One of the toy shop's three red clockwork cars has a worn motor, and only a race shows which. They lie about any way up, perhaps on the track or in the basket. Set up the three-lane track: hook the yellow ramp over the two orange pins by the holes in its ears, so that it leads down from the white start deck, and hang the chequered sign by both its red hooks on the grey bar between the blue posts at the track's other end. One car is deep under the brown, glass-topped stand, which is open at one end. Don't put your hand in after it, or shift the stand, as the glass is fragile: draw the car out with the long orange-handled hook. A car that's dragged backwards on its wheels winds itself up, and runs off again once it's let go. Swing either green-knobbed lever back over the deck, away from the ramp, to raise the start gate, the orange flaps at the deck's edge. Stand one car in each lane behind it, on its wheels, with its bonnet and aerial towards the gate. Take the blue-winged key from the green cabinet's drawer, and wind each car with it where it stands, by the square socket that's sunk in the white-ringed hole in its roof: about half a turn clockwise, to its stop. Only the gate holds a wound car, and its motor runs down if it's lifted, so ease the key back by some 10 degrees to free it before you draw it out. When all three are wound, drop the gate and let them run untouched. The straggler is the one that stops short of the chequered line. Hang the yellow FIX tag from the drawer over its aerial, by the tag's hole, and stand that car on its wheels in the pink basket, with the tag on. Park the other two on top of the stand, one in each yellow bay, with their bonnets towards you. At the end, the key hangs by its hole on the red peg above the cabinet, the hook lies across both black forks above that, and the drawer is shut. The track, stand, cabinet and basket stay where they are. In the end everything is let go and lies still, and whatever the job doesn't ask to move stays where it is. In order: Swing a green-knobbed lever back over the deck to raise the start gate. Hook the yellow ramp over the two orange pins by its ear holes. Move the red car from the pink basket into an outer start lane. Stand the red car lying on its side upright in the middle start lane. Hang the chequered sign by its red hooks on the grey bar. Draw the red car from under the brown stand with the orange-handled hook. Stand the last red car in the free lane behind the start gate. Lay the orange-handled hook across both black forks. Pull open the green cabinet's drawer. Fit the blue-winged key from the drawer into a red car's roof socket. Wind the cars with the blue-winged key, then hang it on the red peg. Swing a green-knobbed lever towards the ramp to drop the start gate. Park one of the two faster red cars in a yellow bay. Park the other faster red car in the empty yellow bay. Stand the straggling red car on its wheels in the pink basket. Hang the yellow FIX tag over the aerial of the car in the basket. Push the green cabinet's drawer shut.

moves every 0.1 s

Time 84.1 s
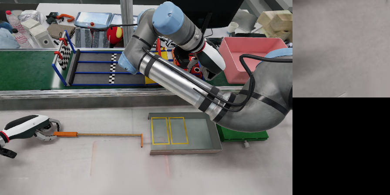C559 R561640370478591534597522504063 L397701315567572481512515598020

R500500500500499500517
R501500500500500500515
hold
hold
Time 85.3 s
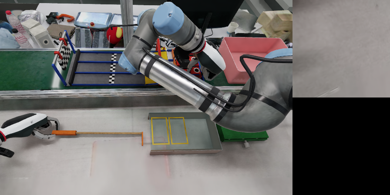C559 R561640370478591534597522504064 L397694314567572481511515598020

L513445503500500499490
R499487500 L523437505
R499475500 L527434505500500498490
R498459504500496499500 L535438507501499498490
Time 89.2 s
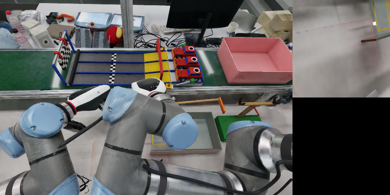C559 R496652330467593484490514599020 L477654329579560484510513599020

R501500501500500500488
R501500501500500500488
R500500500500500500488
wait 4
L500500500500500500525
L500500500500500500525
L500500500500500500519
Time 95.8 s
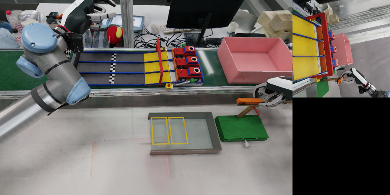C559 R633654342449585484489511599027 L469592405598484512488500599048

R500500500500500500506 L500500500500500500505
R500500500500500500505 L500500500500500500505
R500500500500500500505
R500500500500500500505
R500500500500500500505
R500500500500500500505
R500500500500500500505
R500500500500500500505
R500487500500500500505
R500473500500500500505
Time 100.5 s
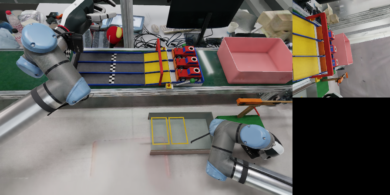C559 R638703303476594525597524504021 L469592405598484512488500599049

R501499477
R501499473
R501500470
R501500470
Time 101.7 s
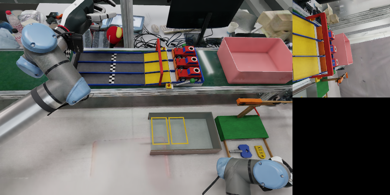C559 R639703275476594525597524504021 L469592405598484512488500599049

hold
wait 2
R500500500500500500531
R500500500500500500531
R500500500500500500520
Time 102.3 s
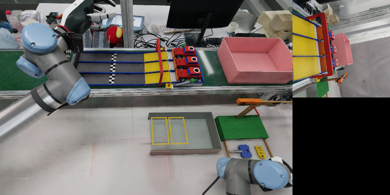C559 R639703275476594525597524504033 L469592405598484512488500599049

R500500500500500500507
R500500500500500500506
R500500500500500500505
R500500500500500500505
R500500500500500500505
R500500500500500500505
R500500500500500500505
R500500500500500500505
R500490500500500500505
R500480500500500500505
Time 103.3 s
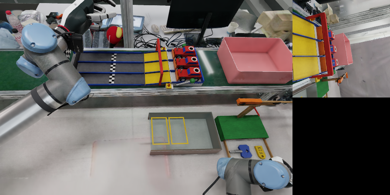C559 R639703275476594525597524504034 L469592405598484512488500599049

R504466503500495500510
R509461505500491500510
R518459510500480500519
R525461513500473500517
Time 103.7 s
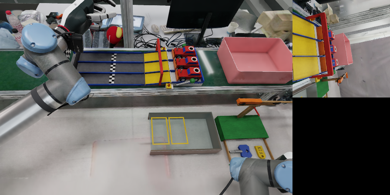C559 R642687277472594521595524520047 L469592405598484512488500599049

R528462515500467500523
R528462515500467500518
R518476509500479499511
R508490504500492499506
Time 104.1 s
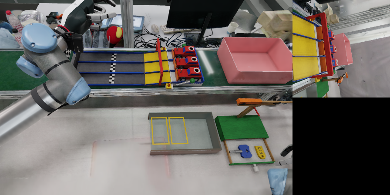C559 R651676282467594510583524551063 L469592405598484512488500599049

R500501500500500500505
R500501500500500500505
R500500500500500500505
R500500500500500500505
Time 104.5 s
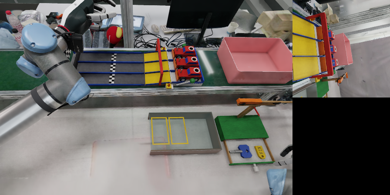C559 R651676282467594510583524550063 L469592405598484512488500599049

R501500500500500500505
R500500500500500500505
R499500500500500500505
R500500500500500500505
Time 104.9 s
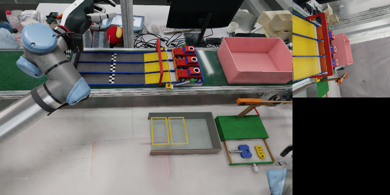C559 R651676282467594510583524550063 L469592405598484512488500599049

R501500500500500500505
R500500500500500500505
R500500500500500500505
R500500500500500500505
R496508510500486507505
R491516521501471513505
R487518527504460516505
R485516525507461514505
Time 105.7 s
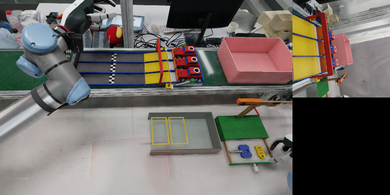C559 R647682289451587498555533576063 L469592405598484512488500599049

R484517520511463512505
R483520517513464511505
R484522513515468510505
R484521511516470509505
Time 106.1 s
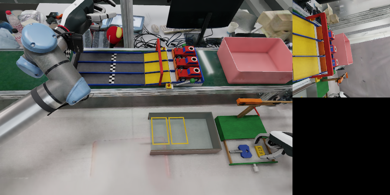C559 R641688295442581488516526595063 L469592405598484512488500599049

R485517507516477508505
R486512506516481508505
R491506503510491505505
R498502502504496502505
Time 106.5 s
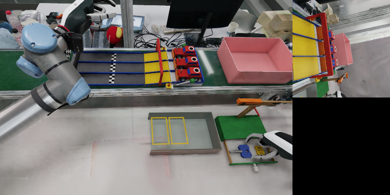C559 R636693297437577488490507599063 L469592405598484512488500599049

R500500500500500500505
R499500500500500500505
R499501499500500500505
R500500500500500500505
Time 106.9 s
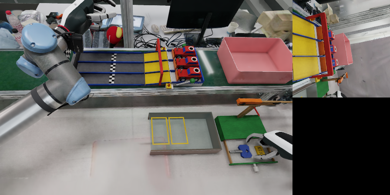C559 R636693297438577488490507599063 L469592405598484512488500599049

R499500500500500500505
R500500500500500500505
R500500500500500500505
R499500499500500500505
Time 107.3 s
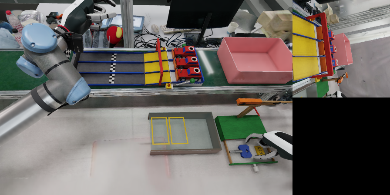C559 R635693297437577488490507599063 L469592405598484512488500599049

R501500500500500499505
R500500500500500500505
R500500500500500500505
R500500500500500500505
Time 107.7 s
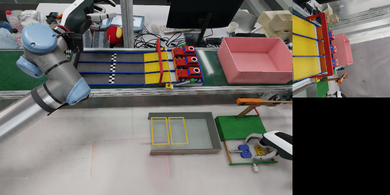C559 R635693297438577488490507599063 L469592405598484512488500599049

R501500500500500500505
R500500500500500500505
R500500500500500500505
R502500501500500500505
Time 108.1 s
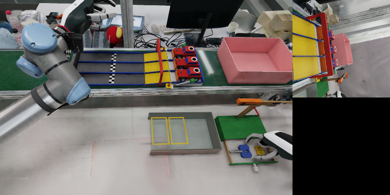C559 R635693297438577488490507599063 L469592405598484512488500599049

R499500500500500501505
R500500500500500500505
R501500500500500499505
R500500500500500500505
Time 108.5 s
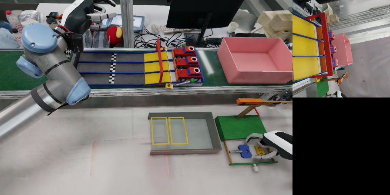C559 R636693297438577488490507599063 L469592405598484512488500599050

R499500500500500500505
R499500500500500500505
R501500500500500500505
R499500500500500501505
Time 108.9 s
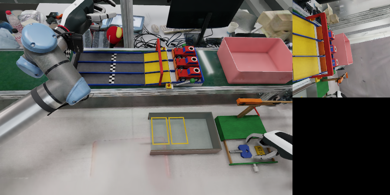C559 R635693297437577488490507599063 L469592405598484512488500599050

R499500500500500500505
R501500500500500499505
R500500500500500500505
R499500500500500501505
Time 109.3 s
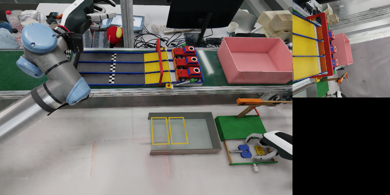C559 R635693297437577488490507599063 L469592405598484512488500599050

R500500500500500500505
R501500500500500499505
R501500500500500500505
R499500500500500500505
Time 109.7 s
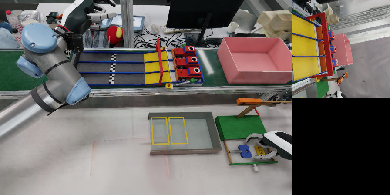C559 R635693297438577488490507599063 L469592405598484512488500599050

R500500500500500500505
R501500500500500500505
R499500500500500501505
R501500500500500500505
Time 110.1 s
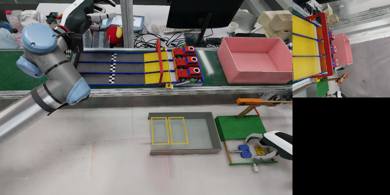C559 R635693297437577488490507599063 L469592405598484512488500599050

R501500500500500499505
R500500500500500500505
R499500500500500500505
R499500500500500500505
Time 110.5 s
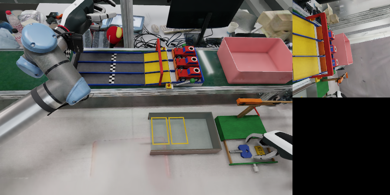C559 R635693297437577488490507599064 L469592405598484512488500599050

R501500500500500500505
R499500500500500500505
R499500500500500500505
R501500500500500500505
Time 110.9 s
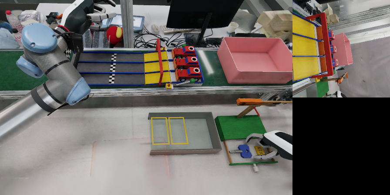C559 R636693297438577488490507599064 L469592405598484512488500599050

R499500500500500501505
R500500500500500500505
R501500500500500499505
R500500500500500500505
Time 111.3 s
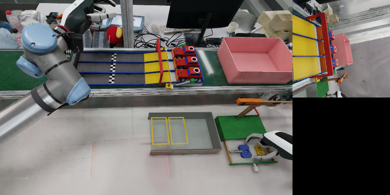C559 R636693297438578488490507599064 L469592405598484512488500599050

hold
hold
hold
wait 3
R498512499502499501500
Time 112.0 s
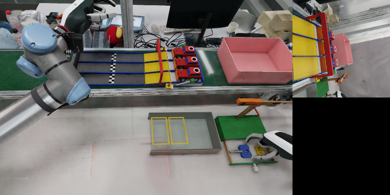C559 R635693297437577488490507599064 L469592405598484512488500599050

R497524499503497502500
R497526499503498502500
R498519500
R499509499
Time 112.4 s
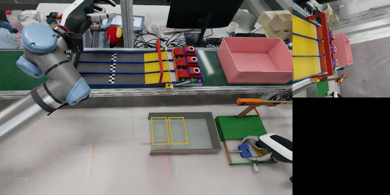C559 R635701297436576489488504599064 L469592405598484512488500599050

R500504500
hold
hold
hold
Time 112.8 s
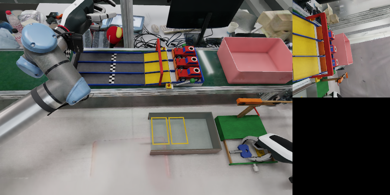C559 R635702297436576489488504599064 L469592405598484512488500599050

hold
R500501500500500500460
R500501500500500500460
R500501500500500500460
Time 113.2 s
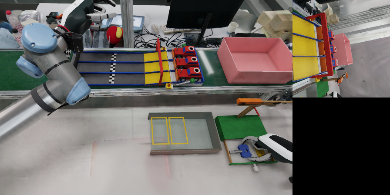C559 R635702297436576489488504599064 L469592405598484512488500599050

R500500500500500500460
R500500500500500500460
hold
R500489500
R500477500
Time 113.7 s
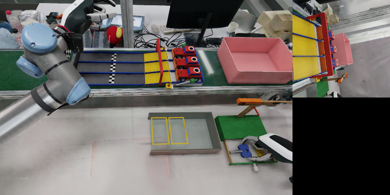C559 R635700297436576489488504599064 L469592405598484512488500599050

R494474501507497498490
R489480503514495495490
R488485500518497491490
R492484497518502488490
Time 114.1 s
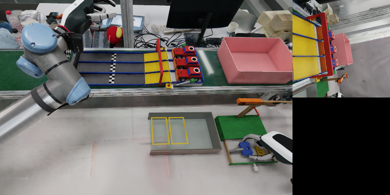C559 R631693297440580498483490598064 L469592405598484512488500599050

R498483493512507484490
R499478494510507486490
R495465491511509483490
R490463494506511482490
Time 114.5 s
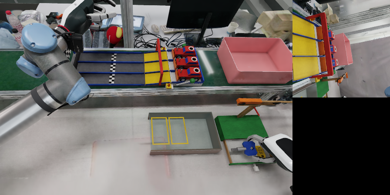C559 R629683294461590517490477597064 L469592405598484512488500599050

R489465495500514478490
R493480500498508487490
R497492500499503494490
hold
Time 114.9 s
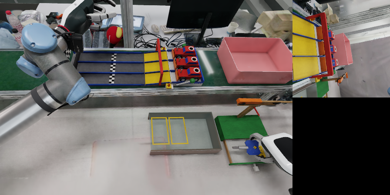C559 R627676294477595519496479598064 L469592405598484512488500599050

hold
hold
hold
R495493503500505494490
R489486506500510487490
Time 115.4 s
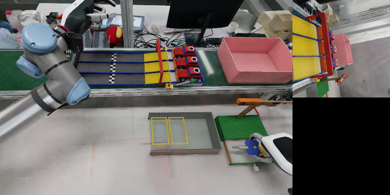C559 R626675294482596520499479598064 L469592405598484512488500599050

R479477511499511484490
R475473513498509485490
R471469517498505486490
R468468520498503486490
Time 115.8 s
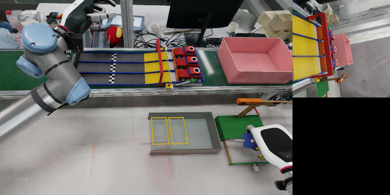C559 R617665300503598519505481598064 L469592405598484512488500599050

R466468524498499486490
R465469527498497486490
R467470530498494486490
R468471532498493486490
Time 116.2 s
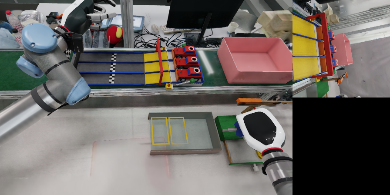C559 R605654310520596517497483599064 L469592405598484512488500599050

R469471533498491486490
R469471533498489486490
R469470535499485487490
R469469536499482488490
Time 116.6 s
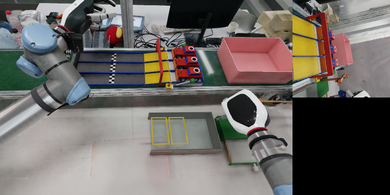C559 R593643322534592519479487597063 L469592405598484512488500599050

R467466541500476489490
R466464544501471489490
R466458551504466488490
R467455553506463487490
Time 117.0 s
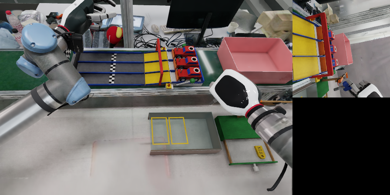C559 R583632336537587532448491585063 L469592405598484512488500599050

R468454554506461487490
R470457552505461488490
R472461548503462491490
R473465545502462493490
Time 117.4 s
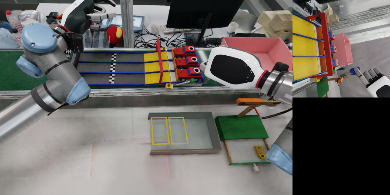C559 R570615357525579555410498544063 L469592405598484512488500599050

R477474539501466495490
R480481535501470495490
R486501526501480497490
R490515520501488498490
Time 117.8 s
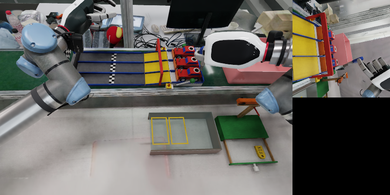C559 R564611369509578562401503512063 L469592405598484512488500599050

R495516509500495499490
R496506503
R498499500
hold
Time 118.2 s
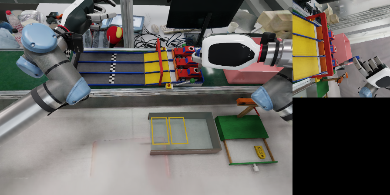C559 R563614371508578562400504508063 L469592405598484512488500599050

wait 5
R500500500504501500490
R500501499508501500490
R499503498509501499490
R499504498509500499490
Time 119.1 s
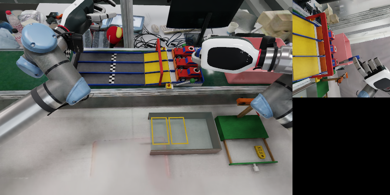C559 R563614371509573568401503510063 L469592405598484512488500599050

R498503498509500499490
R499503497508500499490
R499501498504500500490
R499501498
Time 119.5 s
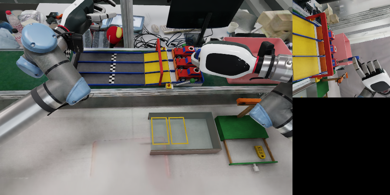C559 R562615371510566574401503510063 L469592405598484512488500599050

R499502499
R500503499
R500504499
R500504499
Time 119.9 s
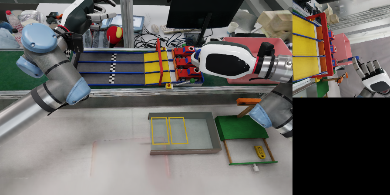C559 R562615370510566574401503510063 L469592405598484512488500599051

R500505499
R500505499
R500505499
R499503500
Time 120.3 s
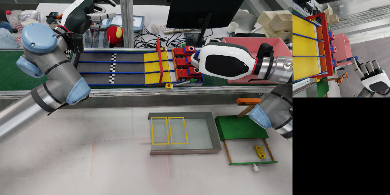C559 R562616370510566574401503510063 L469592405598484512488500599051

R499504500
R499504499
R500504499
R500504499
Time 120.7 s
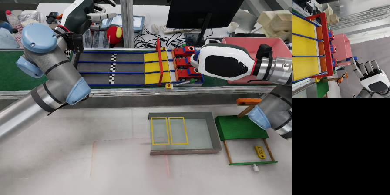C559 R562617371510566574401503510063 L469592405598484512488500599051

R500504499
R500504499
R500504499
R500504499
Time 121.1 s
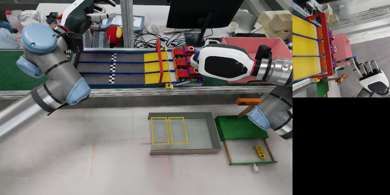C559 R562618370510566574401503510063 L469592405598484512488500599051

R500504499
R500504499
R499504500
R499505500
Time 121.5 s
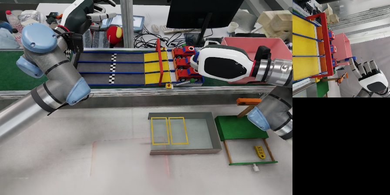C559 R562619371510566574401503510063 L469592405598484512488500599051

R500505500
R499504499
R500503499
R500504499
